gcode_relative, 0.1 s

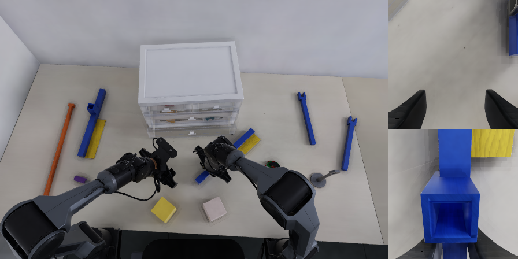R 263 -55 30, 2 2 -100, -70 -72 -3, 22. L 240 101 99, 27 -27 -93, -68 -73 1, 54. Camera 10 -6 937, 41 2 -91, 5 -100 0

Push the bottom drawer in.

T1 G91 G1 X0.0 Y0.0 Z0.0 A0.0 B0.0 C0.0 S47.8
T2 G91 G1 X-0.2 Y0.3 Z0.5 A0.1 B-0.1 C0.0 S54.8
